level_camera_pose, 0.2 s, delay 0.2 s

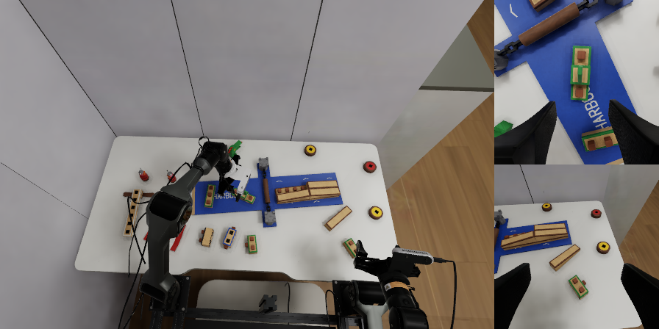R 372 826 185, 11 53 84, 99 1 -13, 100. L -49 978 456, 23 97 -6, -36 3 -93, 56. Camera 1089, 0 88 48, 100 0 0
R593707296511553584599501487100 L488744364523597494464503407056

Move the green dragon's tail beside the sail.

L492750364523597489456501410055
